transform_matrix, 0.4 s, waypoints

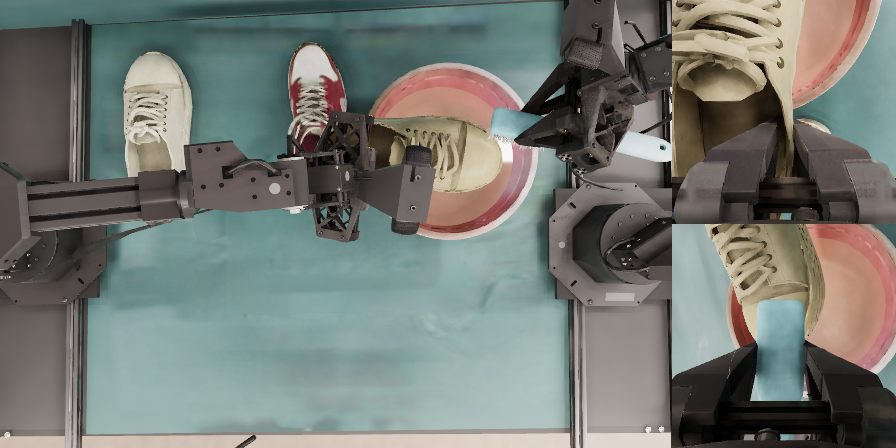R 143 -240 254, -14 58 -80, 90 -26 -34, 30. L 95 -52 185, 16 -40 -90, -97 12 -23, 3. Camera 4 -9 854, 3 0 -100, 0 -100 0
right matrix: 0.411 0.901 -0.136 0.143 0.771 -0.264 0.579 -0.240 0.486 -0.343 -0.804 0.254; gripper: 0.030
left matrix: -0.197 -0.966 0.165 0.095 -0.910 0.118 -0.397 -0.052 0.365 -0.228 -0.903 0.185; gripper: 0.003

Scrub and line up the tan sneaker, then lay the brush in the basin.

right matrix: 0.213 0.972 0.099 0.124 0.835 -0.233 0.498 -0.235 0.507 -0.024 -0.861 0.262; gripper: 0.000
left matrix: -0.190 -0.970 0.149 0.112 -0.915 0.119 -0.386 -0.042 0.356 -0.210 -0.910 0.188; gripper: 0.000
